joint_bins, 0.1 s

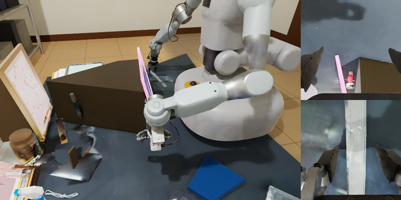R joints -53 40 2 23 116 -27 18, 177 -764 12, 5 -25 -97, -98 -20 0, 53. L joints 47 -60 -17 -70 -145 10 -80, 392 257 126, -5 -42 -90, 99 -12 0, 92. Camera 548 946 818, -17 -82 -54, -98 20 0

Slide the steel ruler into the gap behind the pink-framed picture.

129 129 127 126 127 128 127 132 128 128 128 128 128 128 128 255
